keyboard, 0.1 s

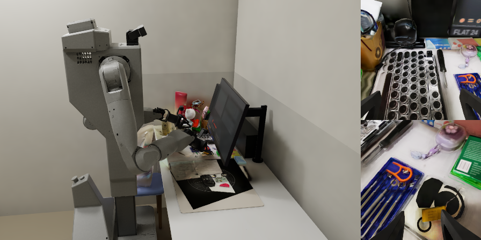R 144 850 1805, 51 66 56, 69 7 -72, 41. L 54 762 2006, 92 38 10, 12 -2 -99, 89. Camera 893, 0 34 94, 100 0 0

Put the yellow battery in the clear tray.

R> r1
